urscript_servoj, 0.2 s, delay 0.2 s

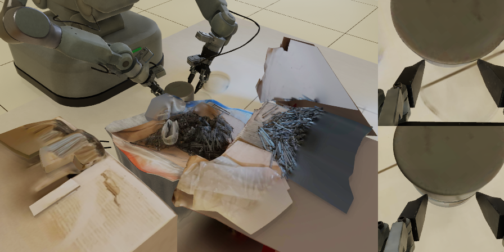R joints -28 49 -73 99 41 -19 11, 244 17 87, 21 55 -81, 94 -34 0, 58. L joints 55 -50 8 -88 24 -1 70, 286 136 94, -16 -44 -88, -94 33 0, 61. Camera 1104 -808 927, -51 57 -64, 75 67 1
servoj([-0.4897, 0.8466, -1.2688, 1.7332, 0.7170, -0.3306, 0.1870]) # right
rq_move(109) # right
servoj([0.9514, -0.8795, 0.1429, -1.5319, 0.4202, -0.0098, 1.2138]) # left
rq_move(102) # left

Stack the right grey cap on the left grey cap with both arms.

servoj([-0.4969, 0.8728, -1.2674, 1.7060, 0.7077, -0.2977, 0.1799]) # right
rq_move(111) # right
servoj([0.9359, -0.8868, 0.1826, -1.5035, 0.4024, -0.0276, 1.1877]) # left
rq_move(105) # left
